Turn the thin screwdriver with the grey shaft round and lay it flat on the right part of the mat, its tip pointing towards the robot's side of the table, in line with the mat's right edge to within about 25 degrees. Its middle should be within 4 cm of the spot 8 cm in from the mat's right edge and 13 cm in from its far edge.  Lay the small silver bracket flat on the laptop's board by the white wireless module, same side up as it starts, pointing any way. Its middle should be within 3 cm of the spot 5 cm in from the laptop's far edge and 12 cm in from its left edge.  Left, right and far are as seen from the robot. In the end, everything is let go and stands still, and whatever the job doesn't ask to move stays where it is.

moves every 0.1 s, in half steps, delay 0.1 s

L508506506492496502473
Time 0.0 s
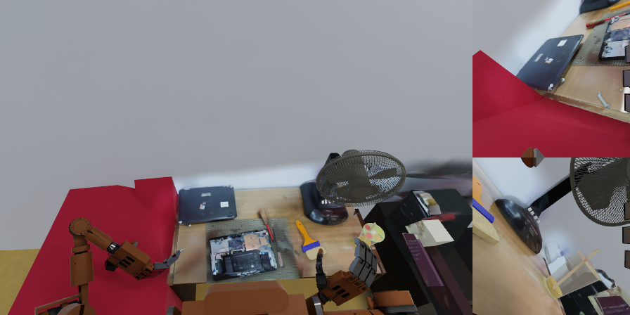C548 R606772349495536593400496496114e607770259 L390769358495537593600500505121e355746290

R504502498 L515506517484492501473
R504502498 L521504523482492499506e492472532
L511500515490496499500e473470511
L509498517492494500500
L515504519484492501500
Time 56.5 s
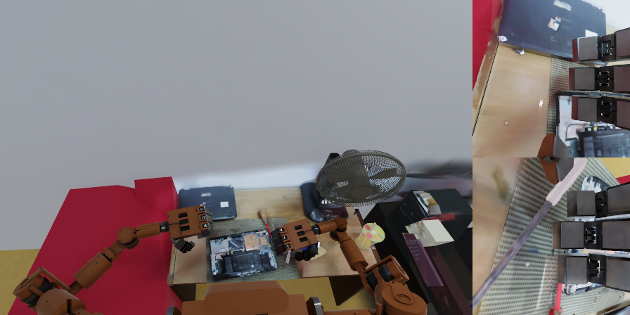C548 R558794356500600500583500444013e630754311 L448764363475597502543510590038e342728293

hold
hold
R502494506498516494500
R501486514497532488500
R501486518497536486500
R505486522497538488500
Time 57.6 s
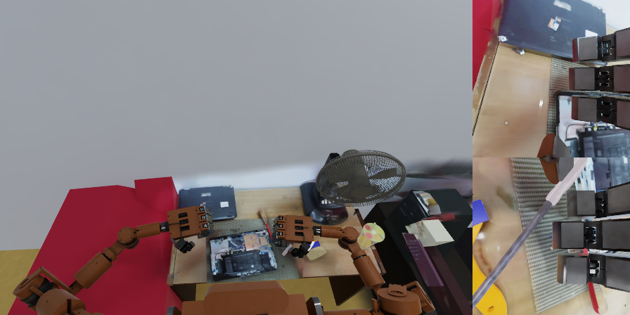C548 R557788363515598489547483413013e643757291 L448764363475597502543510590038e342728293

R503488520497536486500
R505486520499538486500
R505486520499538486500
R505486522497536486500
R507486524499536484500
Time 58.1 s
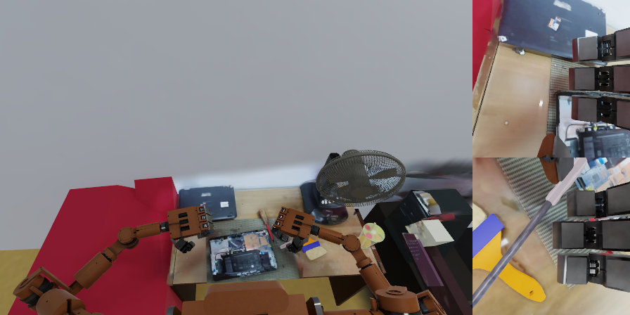C548 R557784367521595477512475404013e648755284 L448764363475597502543510590038e342728293

R507486524501536484500e495502510
R509486527501536482500e467518508
R507490524501536484500
R505492526503536486500
R501502524504538492500
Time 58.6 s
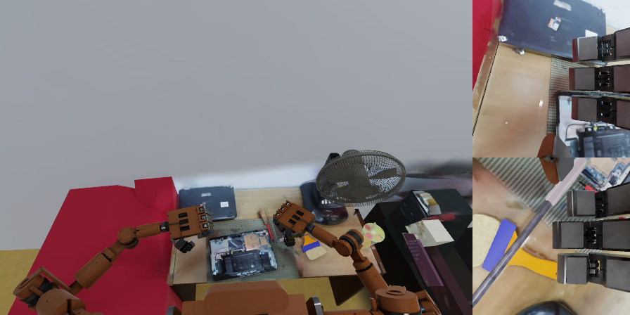C548 R559781373524591466472473408013e641758284 L448764363475597502543510590038e342728293

R497506520508540498500
R497512518508538500500
R497512518508538500500
R495512518508538498500
R497512518508538498500
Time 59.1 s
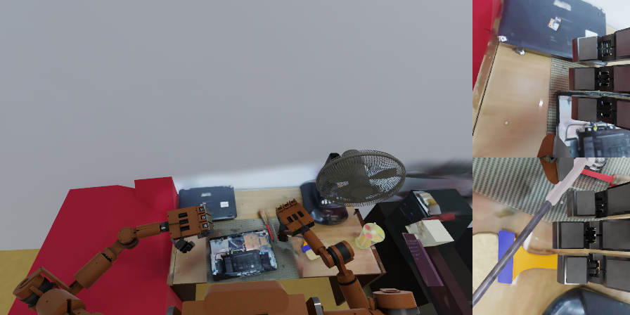C548 R558784378512593466441479422013e616767274 L448764363475597502543510590038e342728293

R495512516508538500500
R495510516508538500500
R493510516508538500500
R493512516508538500500
R493512516508538500500e395474474
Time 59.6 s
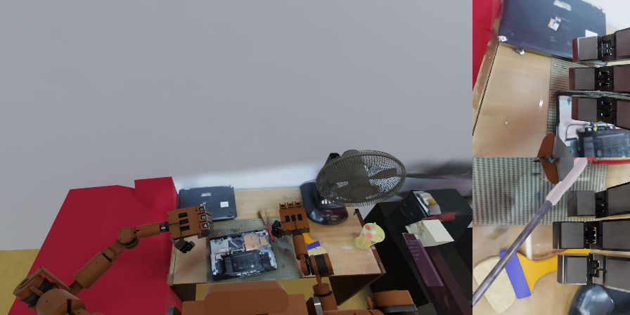C548 R556786383501596471419483443013e588768262 L448764363475597502543510590038e342728293

R495510516508538498500e422476496
R497510516508538496500
R499508518508538496500
R497510516506536496500e483498553
R497508518508538498500e498504572
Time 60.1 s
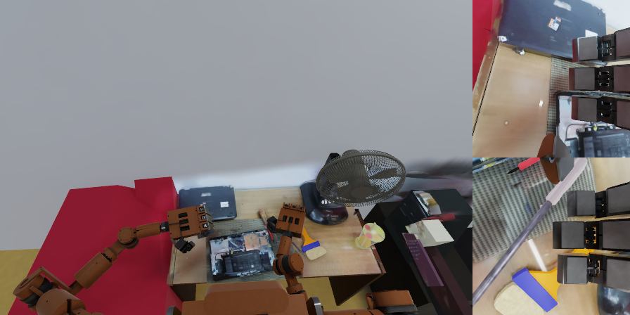C548 R554789387490597480405485474013e567762262 L448764363475597502543510590038e342728293

R499508520508538498500
R497506518508538498500
R497506518508538498500e477480585
R495504518508536498500e481476593
R499502514506522500500
